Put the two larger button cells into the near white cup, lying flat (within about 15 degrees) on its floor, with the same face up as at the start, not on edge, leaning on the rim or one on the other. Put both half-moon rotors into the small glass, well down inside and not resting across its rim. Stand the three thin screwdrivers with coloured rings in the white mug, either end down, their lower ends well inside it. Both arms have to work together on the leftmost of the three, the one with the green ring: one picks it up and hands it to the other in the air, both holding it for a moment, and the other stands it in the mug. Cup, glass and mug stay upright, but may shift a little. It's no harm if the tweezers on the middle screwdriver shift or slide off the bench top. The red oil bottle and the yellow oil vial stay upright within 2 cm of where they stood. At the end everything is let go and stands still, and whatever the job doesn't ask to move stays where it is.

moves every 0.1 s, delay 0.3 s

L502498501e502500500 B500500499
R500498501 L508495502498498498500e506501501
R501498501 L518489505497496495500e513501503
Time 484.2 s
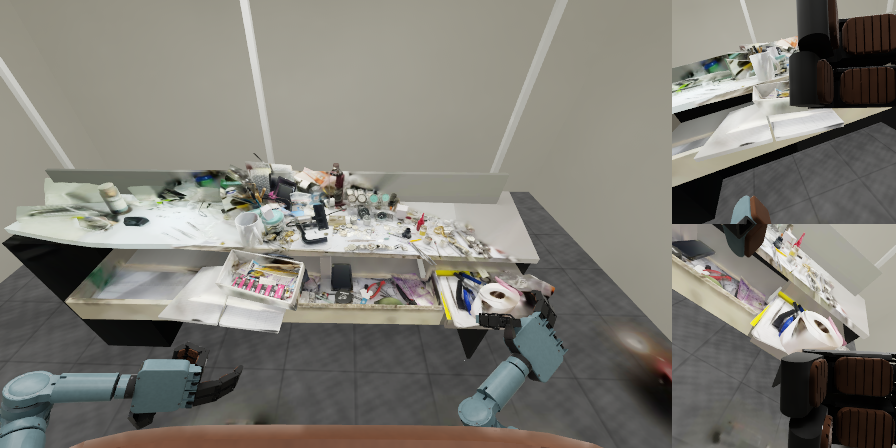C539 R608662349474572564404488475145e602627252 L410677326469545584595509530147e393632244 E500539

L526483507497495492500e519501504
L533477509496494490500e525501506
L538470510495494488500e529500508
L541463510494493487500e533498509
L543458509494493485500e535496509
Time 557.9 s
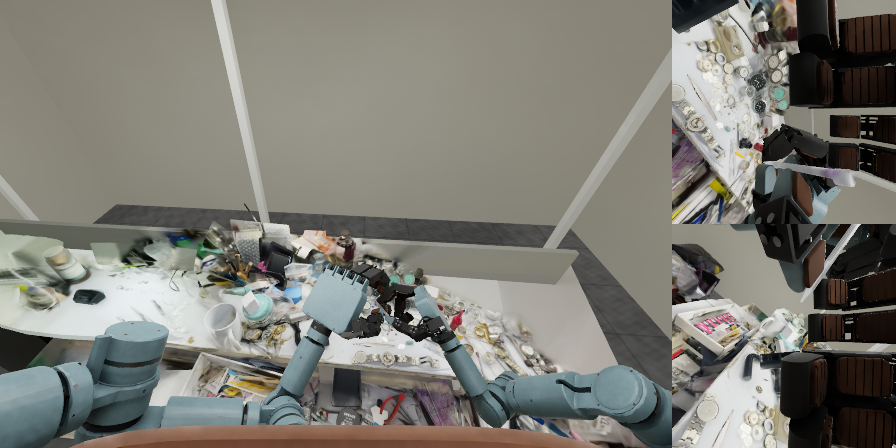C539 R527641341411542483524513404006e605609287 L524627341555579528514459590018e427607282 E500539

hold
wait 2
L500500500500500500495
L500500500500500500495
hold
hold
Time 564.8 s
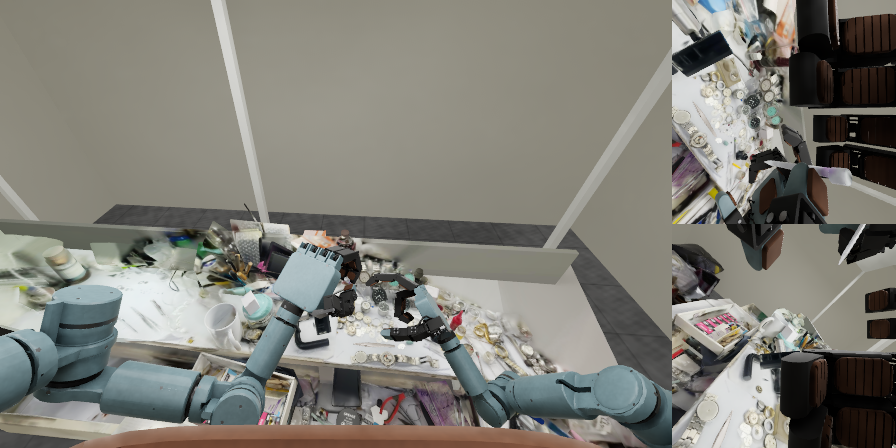C539 R527641341411542483524513404100e605609287 L501614347546583530510461592006e402595294 E500539

L439494505496492509500e456469502
L451495501497494507500e466475499
L471496500498496505500e480485498
L489498500e492494499
hold
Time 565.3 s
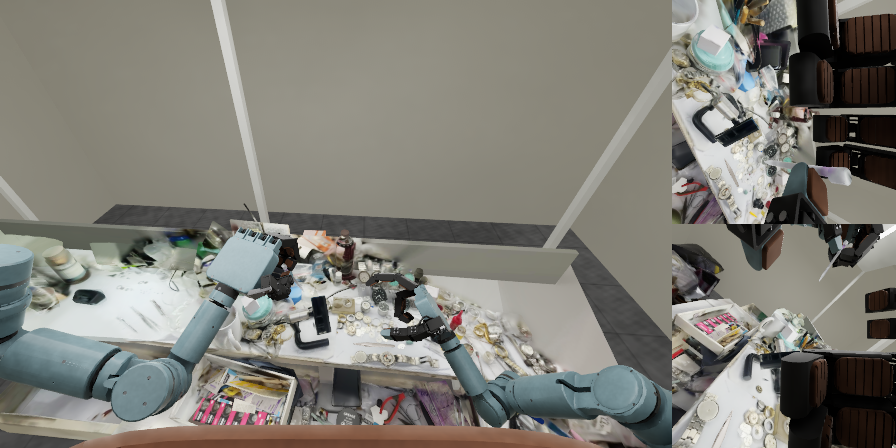C539 R527641341411542483524513404100e605609287 L472612350529591530503468595006e383584297 E500539

hold
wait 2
L473520511499496504500e488500495
L408562528496487514500e463499482
L354587530494481522500e447495471
L405553514496488514500e468496481
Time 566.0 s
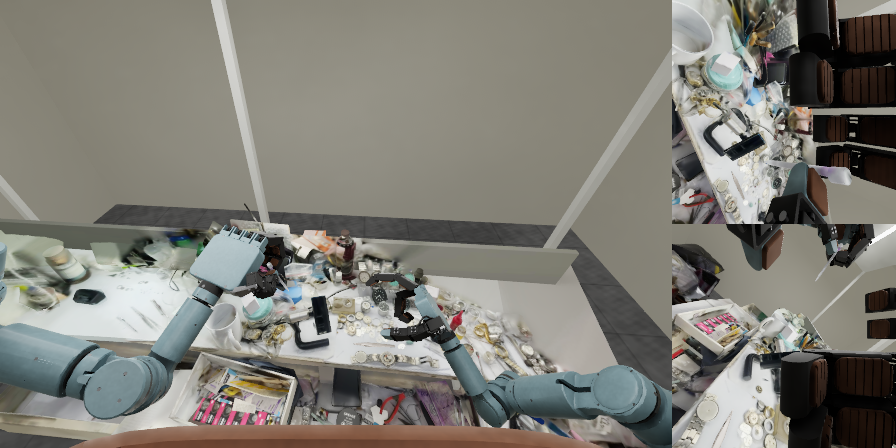C539 R527641341411542483524513404100e605609287 L466614352525592530501469595006e376580295 E500539

L440529503497493509500e481497488
L467515501498497505500e489498493
L487505500
hold
hold
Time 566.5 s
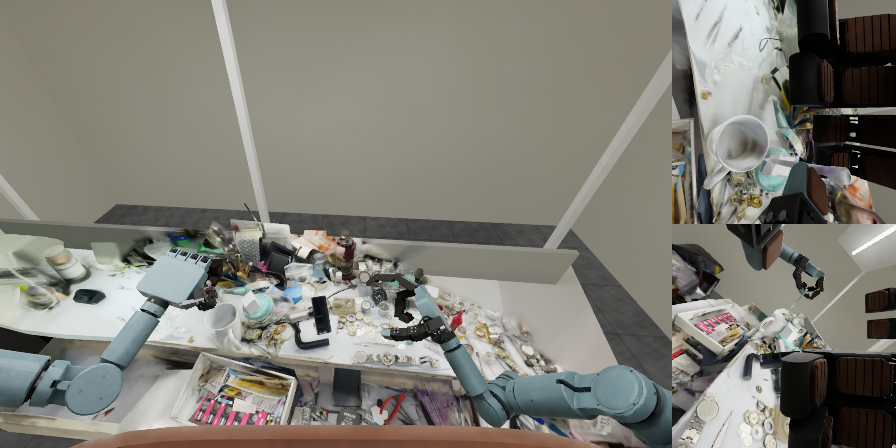C539 R527641341411542483524513404100e605609287 L419640360496597525488475596006e363579288 E500539

hold
L499505500e502503501
L497517500498499500500e507507503
L494531500497498501500e512512505
L493540500497498502500e518517507
L495544500497499502500e522520507
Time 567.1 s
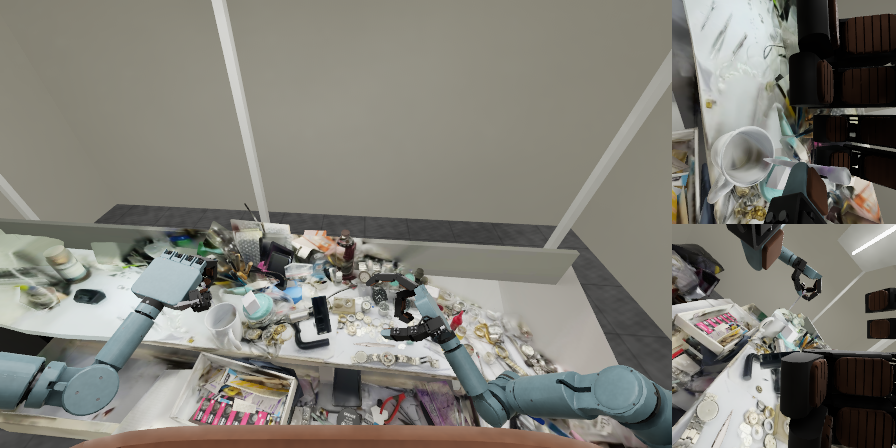C539 R527641341411542483524513404100e605609287 L419643360497597524488476596006e364580288 E500539

L497543500e525523506
L499538501e527524505
L503531502501501501500e528523503
L507523503503501500500e526521501
L509516503503502499500e523518499
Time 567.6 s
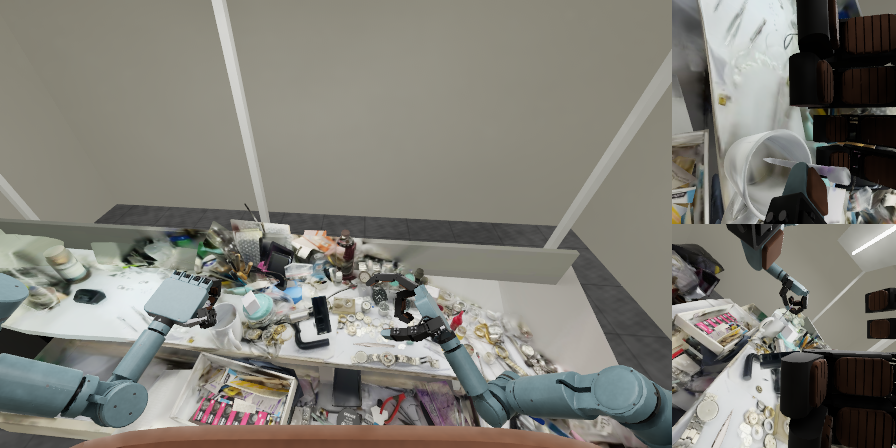C539 R527641341411542483524513404100e605609287 L416664360495598520486479597006e374590290 E500539

L509510502503502499500e518513499
L506505502e511508499
L503502500e504503500
hold
hold
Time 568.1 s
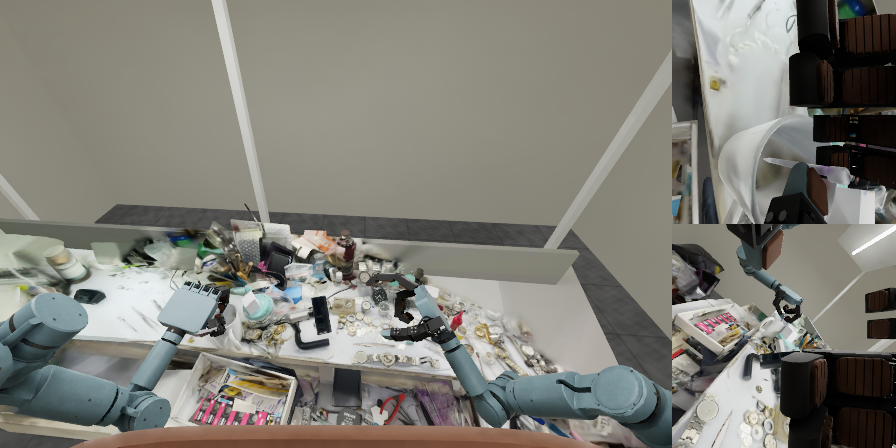C539 R527641341411542483524513404100e605609287 L420671362496597525488475596006e384598291 E500539

hold
hold
L500500500500500500531
L500500500500500500531
L500501500500500500514
hold
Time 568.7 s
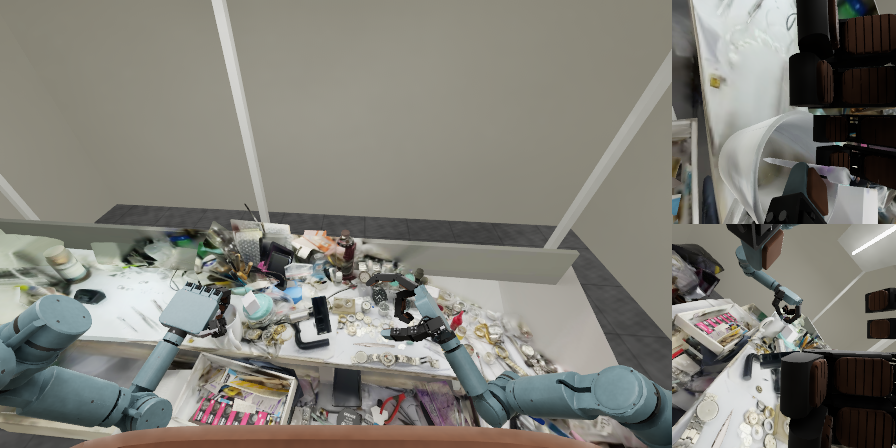C539 R527641341411542483524513404100e605609287 L420671362496597525488475596026e385598291 E500539

hold
hold
L500480500
L499459501
L499446503
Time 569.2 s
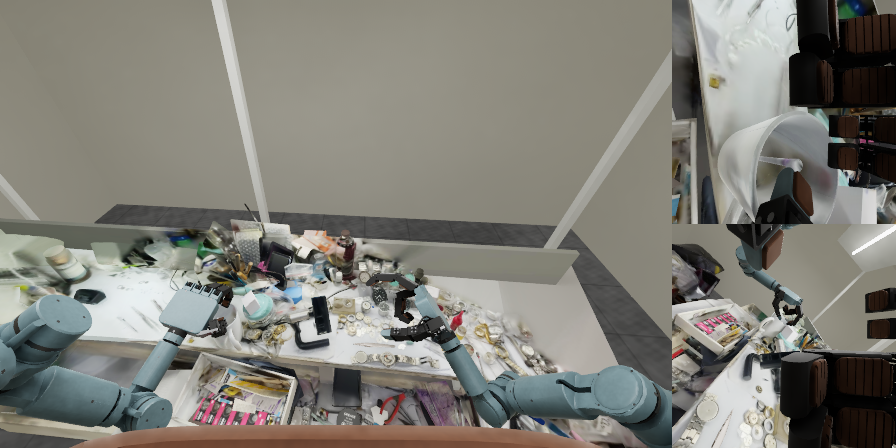C539 R527641341411542483524513404100e605609287 L420671362496597525488475596033e384595292 E500539

L499443501
L500441501
L500441502
L500466502e484474497
L500490501e491496496
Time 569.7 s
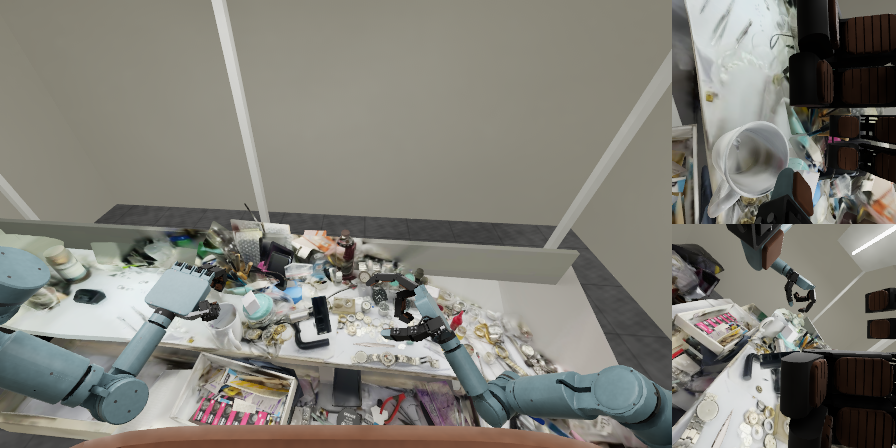C539 R527641341411542483524513404100e605609287 L420646361496597524489476596034e376578297 E500539

hold
hold
hold
R503505501500501498500e502499501
R513518502498503492500e510497502
